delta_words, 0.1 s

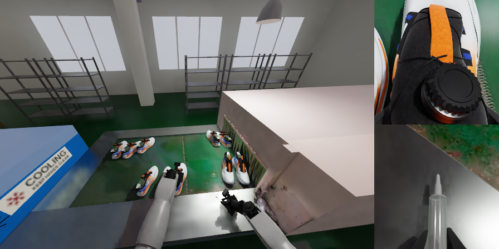R 235 875 349, -50 71 50, 70 0 71, 14. L -90 826 505, 11 86 49, 98 -2 -19, 66. Base. Camera 930, -1 54 84, 100 2 0

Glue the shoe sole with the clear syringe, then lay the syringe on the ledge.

R up 8 tipaway 0 close 14 L right 22 up 23 away 2 tipaway 1 cw 1 tipright 2 close 40 B500500500
